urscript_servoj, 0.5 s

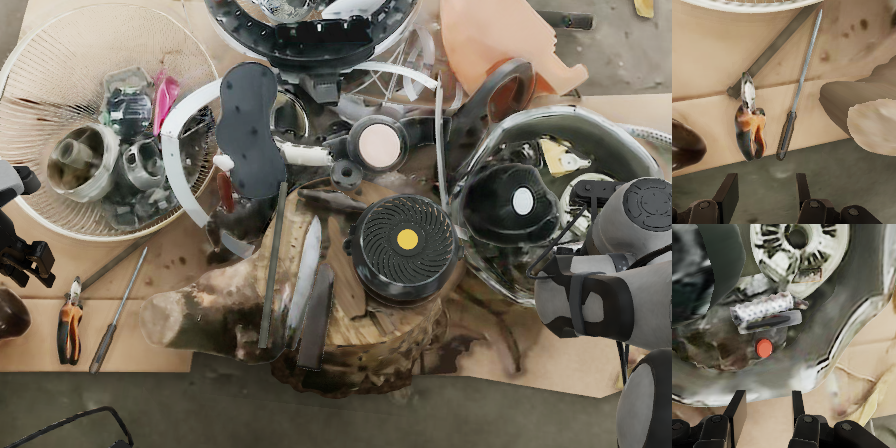R joints -1 27 -8 -138 -16 165 7, 480 -395 -22, 1 -14 -99, -1 -99 14, 36. L joints 23 27 4 -131 -10 135 35, 370 478 -17, -30 -26 -92, 3 -96 26, 45. Camera 196 -17 1104, 27 3 -96, 11 -99 0
servoj([-0.0149, 0.4627, -0.1448, -2.4088, -0.2771, 2.8830, 0.1176]) # right
rq_move(152) # right
servoj([0.3969, 0.4719, 0.0773, -2.2938, -0.1763, 2.3556, 0.6194]) # left
rq_move(125) # left

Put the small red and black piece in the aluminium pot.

servoj([-0.0204, 0.4421, -0.1379, -2.4231, -0.2732, 2.8626, 0.1045]) # right
rq_move(151) # right
